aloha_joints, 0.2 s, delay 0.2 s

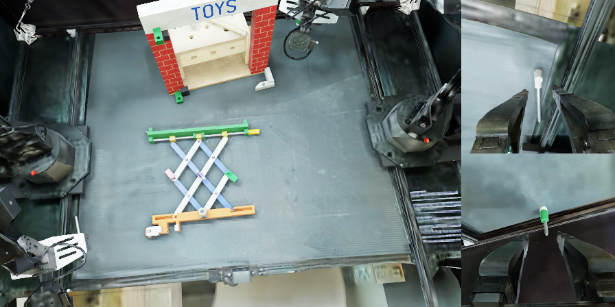R joints -45 9 25 -33 46 -91, 352 -240 81, 46 -11 -88, 34 94 6, 35. L joints -71 -6 45 -1 49 4, -242 383 47, -3 0 -100, -26 97 1, 29. Camera -290 14 818, 32 -2 -95, -8 -100 -1
[-1.235, -0.111, 0.790, -0.010, 0.853, 0.068, 0.48, -0.784, 0.156, 0.434, -0.581, 0.799, -1.596, 0.59]

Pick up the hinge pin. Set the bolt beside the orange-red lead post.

[-1.234, -0.111, 0.790, -0.010, 0.853, 0.068, 0.47, -0.829, 0.240, 0.378, -0.624, 0.785, -1.639, 0.59]
